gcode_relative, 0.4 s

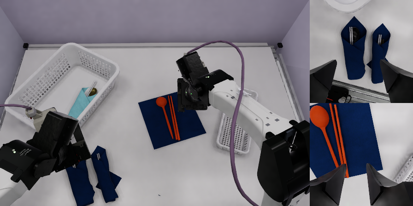R 406 -130 93, 44 4 -90, 1 -100 -3, 35. L 223 237 134, 48 15 -87, 38 -92 6, 82. Camera 6 0 813, 50 -2 -87, -2 -100 1

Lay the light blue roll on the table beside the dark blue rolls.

T1 G91 G1 X-16.0 Y-65.3 Z-10.9 A-5.0 B-9.7 C-11.4 S35.8
T2 G91 G1 X116.8 Y23.8 Z14.2 A-3.9 B0.4 C-16.2 S82.4
